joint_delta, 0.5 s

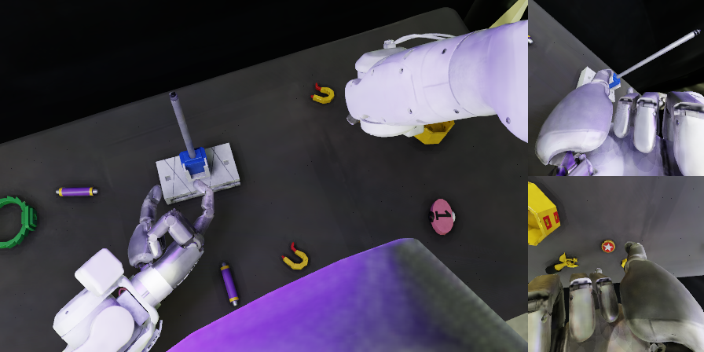R joints 115 -11 -84 77 -7 -17 -29, 529 -306 52, 0 1 -100, -63 77 1, 72, tips -39 -54 204, -36 -137 202, -14 -76 99, 6 -79 90, 22 -88 79. L joints 27 -43 34 94 102 -13 -24, 468 58 125, 96 -27 12, -28 -96 9, 50, tips -50 68 198, -46 126 199, -18 73 100, 1 74 93, 22 80 85. Camera 187 29 789, 35 -14 -93, -37 -93 0

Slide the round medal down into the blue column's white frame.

R490501502491498498493476t502493500i503507500 L500500500500500500500503t500500500i500500500r500500500
